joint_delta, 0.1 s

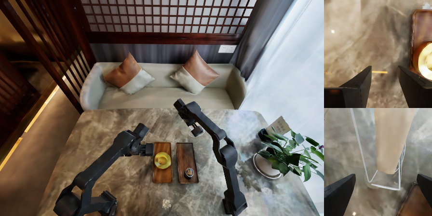R joints 29 129 122 -79 23 91, 426 -149 121, 24 -32 -92, -88 -46 -7, 80. L joints -32 81 67 -66 -5 -31, 239 179 137, 19 -2 -98, 0 -100 2, 34. Camera -42 61 877, 63 -2 -78, -1 -100 2

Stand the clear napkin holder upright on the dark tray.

R493499471532499490501 L500500500500500500501
